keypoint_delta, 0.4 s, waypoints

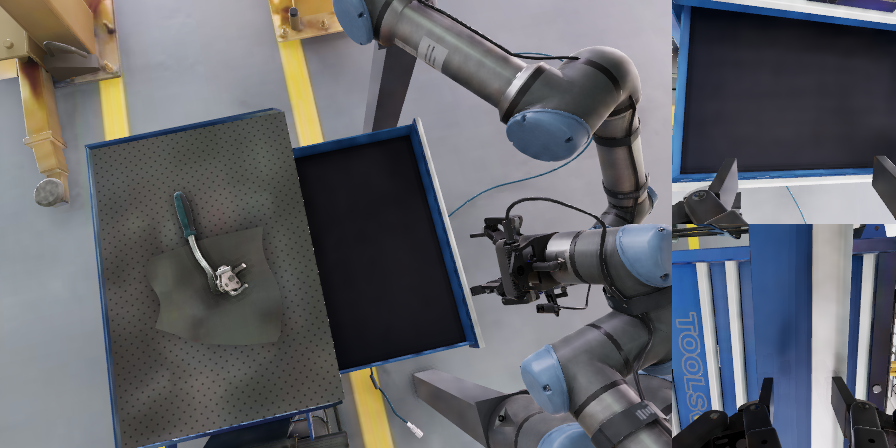R 347 1150 105, -96 20 -21, -19 -98 -4, 42. L 257 820 129, -43 90 11, -21 -22 95, 88. Camera 995, 0 97 23, 100 0 0

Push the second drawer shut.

R494511499500505502499496502 L500500500500500500500500500
